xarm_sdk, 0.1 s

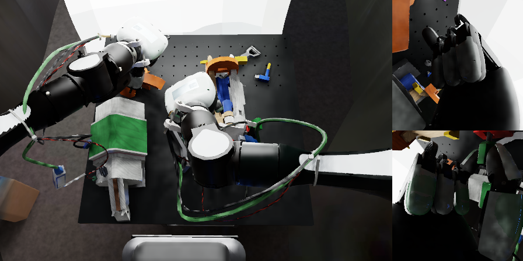R 404 21 93, -6 29 -95, -99 -16 1, 7, tips 40 87 66, 43 57 73, 23 76 1, 39 72 -12, 53 71 -25. L 559 149 68, -10 -22 -97, 91 -42 0, 49, tips 32 -110 78, 36 -38 86, 15 -76 10, 30 -76 -4, 44 -76 -15. Camera 144 0 700, 39 3 -92, 2 -100 -3
right.set_servo_cartesian([403.9, 20.8, 93.3, 179.3, 17.5, -80.7])
right.set_gripper_position(66)
right.move_thumb(40.4, 87.2, 65.6)
right.move_index(42.9, 57.4, 72.8)
right.move_middle(23.1, 75.8, 0.5)
right.move_ring(38.8, 72.3, -11.8)
right.move_little(53.2, 71.1, -24.9)
left.set_servo_cartesian([559.0, 148.9, 68.3, 179.9, 14.3, 65.4])
left.set_gripper_position(443)
left.move_thumb(31.9, -109.9, 77.5)
left.move_index(35.7, -38.2, 86.0)
left.move_middle(14.8, -76.4, 9.9)
left.move_ring(30.5, -76.3, -3.8)
left.move_little(43.9, -76.4, -14.8)

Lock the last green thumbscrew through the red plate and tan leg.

right.set_servo_cartesian([404.8, 19.7, 92.4, 182.0, 19.3, -85.2])
right.set_gripper_position(0)
right.move_thumb(40.5, 87.5, 65.7)
right.move_index(42.9, 57.2, 72.9)
left.set_servo_cartesian([558.9, 148.9, 68.4, 180.0, 14.3, 65.3])
left.set_gripper_position(412)
left.move_thumb(31.9, -110.2, 77.6)
left.move_index(35.7, -37.7, 86.1)
